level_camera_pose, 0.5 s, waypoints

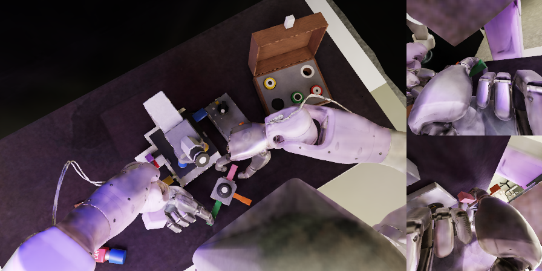R 80 870 82, -18 88 -43, 91 -2 -41, 33, tips -56 -74 198, -52 -112 197, -28 -76 100, -9 -79 93, 10 -87 83. L 19 868 -50, 78 6 -62, -13 99 -7, 20, tips -47 82 195, -47 111 195, -23 75 103, -3 77 97, 16 85 87. Camera 952, 0 98 20, 100 0 0
R520717270482588457591498459033t500500500i500500500m500500500r500500500l500500500 L505717238578506438487599493020t500500500i500500500m500500500r500500500l500500500

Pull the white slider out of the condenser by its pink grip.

R520717270482588457591498459000t504490496i505511495 L505717238578506438487599493005
